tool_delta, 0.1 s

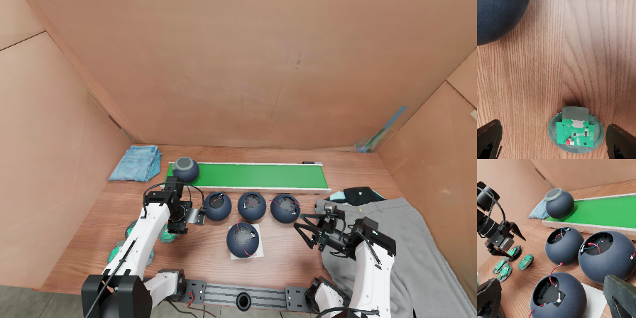R 202 590 227, -80 16 58, 56 53 63, 75. L -221 719 282, 4 99 15, -5 15 -99, 73. Camera 850, -1 76 65, 100 1 0

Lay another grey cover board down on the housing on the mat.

R500500500500500500499 L476513515491502503501
